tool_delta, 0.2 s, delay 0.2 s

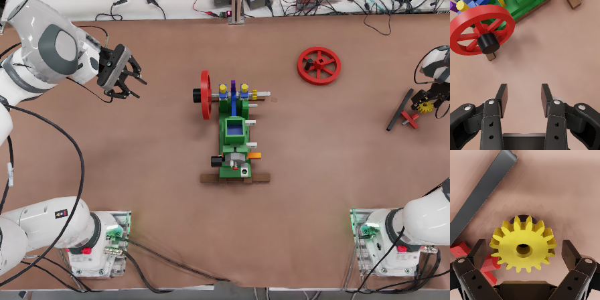R 797 1024 534, 2 98 -19, 99 0 11, 88. L -295 742 467, 42 91 0, -46 21 -86, 43. Camera 1042, -3 94 33, 100 3 0

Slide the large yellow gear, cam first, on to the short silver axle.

R499500500501500500460 L500500500500500500499
